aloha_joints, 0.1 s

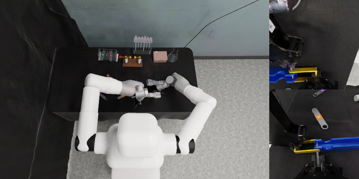R joints 77 38 -119 -68 62 -17 53, 389 -65 26, -19 80 -57, 98 17 -9, 11. L joints -97 -1 126 -90 -108 55 15, 325 -32 21, 7 2 -100, -98 -17 -8, 5. Camera -6 10 1245, 33 -1 -94, 2 -100 1
[-1.697, -0.021, 2.198, -1.574, -1.884, 0.965, 0.258, 0.07, 1.338, 0.665, -2.074, -1.195, 1.074, -0.302, 0.920, 0.16]

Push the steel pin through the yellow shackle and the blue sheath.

[-1.697, -0.021, 2.198, -1.574, -1.884, 0.965, 0.258, 0.00, 1.337, 0.660, -2.073, -1.193, 1.075, -0.300, 0.919, 0.00]
